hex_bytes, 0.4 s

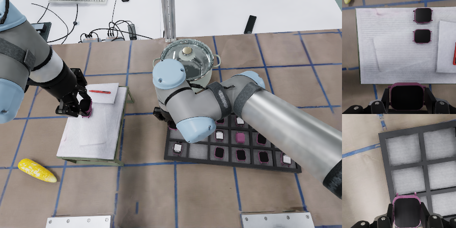R -22 662 258, 0 100 0, 97 0 -24, 38. L -291 497 259, 0 100 0, 6 0 100, 51. Camera 813, -5 91 41, 100 5 0

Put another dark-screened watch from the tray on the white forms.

7424C85E9800800800C80800800800800800800C76
